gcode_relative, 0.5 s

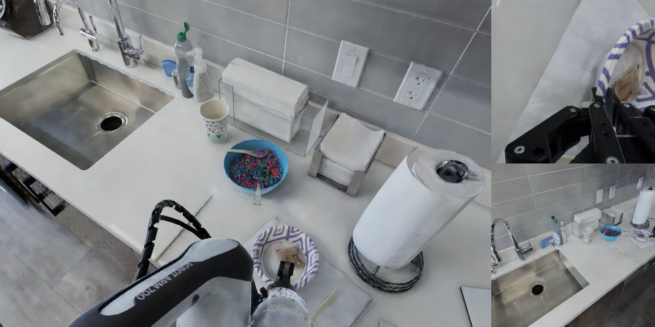R 508 -386 44, 50 23 -83, 77 31 55, 10. Camera 290 -451 724, 51 36 -78, 58 -81 0

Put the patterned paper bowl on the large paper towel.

G91 G1 X-7.0 Y-0.2 Z-9.9 A0.0 B-0.1 C0.3 S0.0
